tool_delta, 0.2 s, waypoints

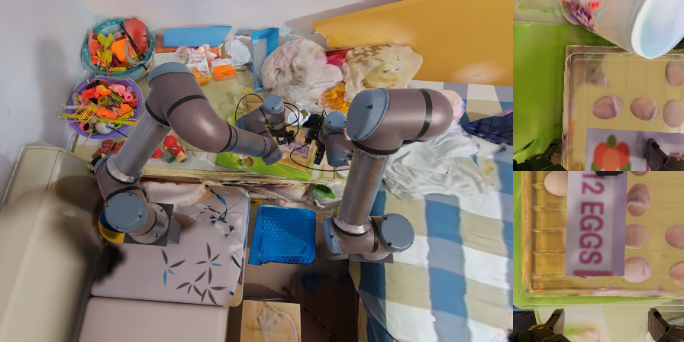R 300 1224 528, 0 100 0, 31 0 95, 88. L 120 1217 584, 16 99 -5, 95 -17 -26, 87. Camera 1295, 1 94 34, 100 -1 0

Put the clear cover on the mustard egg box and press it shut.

R502505501500501500500 L505503501499500500501
